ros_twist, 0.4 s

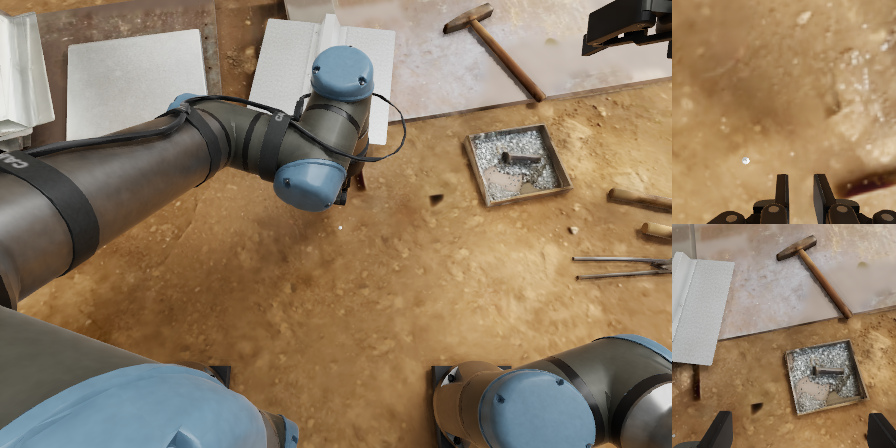R 379 -314 438, 48 0 -88, -2 -100 -1, 87. L 384 -18 78, 0 0 -100, 99 -13 0, 19. Camera 57 0 758, 35 -1 -94, 0 -100 1

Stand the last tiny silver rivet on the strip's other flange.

right_twist: {linear: {x: 0.000, y: 0.000, z: 0.000}, angular: {x: 0.00, y: 0.00, z: 0.00}}
right_gripper: {position: 0.087}
left_twist: {linear: {x: -0.091, y: -0.003, z: -0.046}, angular: {x: 0.00, y: 0.00, z: 0.00}}
left_gripper: {position: 0.019}
